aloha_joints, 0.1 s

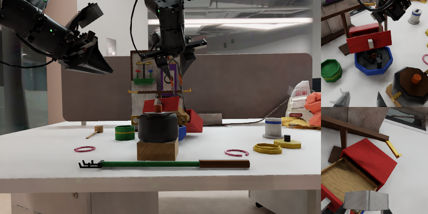R joints 34 132 131 -48 28 11, 532 -40 191, 72 -7 -69, 11 -97 22, 30. L joints -13 85 52 6 25 15, 407 123 189, 66 -63 -42, -69 -72 0, 28. Camera -32 -14 118, 100 3 -3, 3 -100 -2
[-0.229, 1.485, 0.911, 0.106, 0.436, 0.259, 0.32, 0.596, 2.300, 2.285, -0.837, 0.496, 0.199, 0.35]

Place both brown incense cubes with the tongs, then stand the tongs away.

[-0.229, 1.485, 0.911, 0.106, 0.436, 0.259, 0.32, 0.623, 2.319, 2.286, -0.820, 0.410, 0.217, 0.18]
